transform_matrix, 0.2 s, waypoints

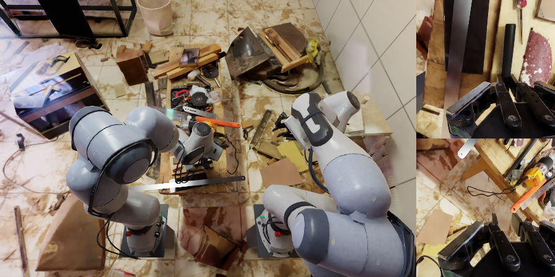R 339 -295 251, 17 44 -88, 65 62 44, 30. L 278 40 38, 0 2 -100, 95 33 1, 16. Camera -164 11 1118, 48 0 -88, 0 -100 0
right matrix: -0.740 0.651 0.170 0.339 0.648 0.621 0.440 -0.295 0.181 0.436 -0.882 0.251; gripper: 0.030
left matrix: -0.327 0.945 0.001 0.278 0.945 0.327 0.015 0.040 0.014 0.006 -1.000 0.038; gripper: 0.016

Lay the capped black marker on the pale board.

right matrix: -0.742 0.646 0.177 0.339 0.647 0.624 0.438 -0.296 0.173 0.439 -0.882 0.251
left matrix: -0.327 0.945 -0.008 0.281 0.945 0.327 0.008 0.032 0.011 -0.005 -1.000 0.037; gripper: 0.000
